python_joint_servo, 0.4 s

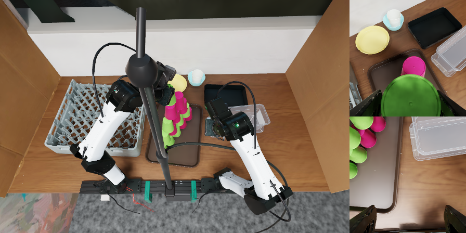R joints 29 60 83 -90 13 29, 182 -198 299, 44 -2 -90, -7 -100 -1, 60. L joints -46 92 127 -77 -7 -8, 285 0 429, 62 -41 -67, -55 -83 1, 47. Camera -180 -34 1010, 51 1 -86, 0 -100 -2
right.servo_j([0.504, 1.054, 1.454, -1.569, 0.221, 0.507])
right.gripper.move(0.060)
left.servo_j([-0.802, 1.614, 2.217, -1.347, -0.130, -0.140])
left.gripper.move(0.047)

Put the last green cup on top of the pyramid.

left.servo_j([-0.809, 1.655, 2.222, -1.325, -0.135, -0.145])
left.gripper.move(0.036)
